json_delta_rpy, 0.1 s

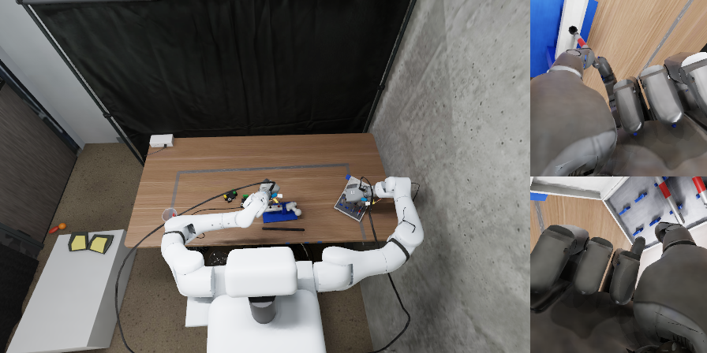R 462 -475 84, 23 -27 -94, -55 -83 10, 18, tips -59 -150 230, -56 -175 231, -30 -144 134, -9 -147 131, 10 -154 123. L 464 -45 162, 8 23 -97, 97 -24 3, 5, tips -55 160 218, -55 175 221, -30 153 127, -9 155 123, 10 161 115. Camera -190 -2 1392, 54 -2 -84, -5 -100 -1

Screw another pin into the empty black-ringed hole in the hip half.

{"right": {"position": {"x": 1.0, "y": -5.0, "z": -3.7}, "rotation": {"roll": -0.2, "pitch": 0.1, "yaw": -0.3}, "grip": 0.18}, "left": {"position": {"x": 0.5, "y": -0.2, "z": 0.4}, "rotation": {"roll": 0.1, "pitch": -0.1, "yaw": -0.1}, "grip": 0.00}}
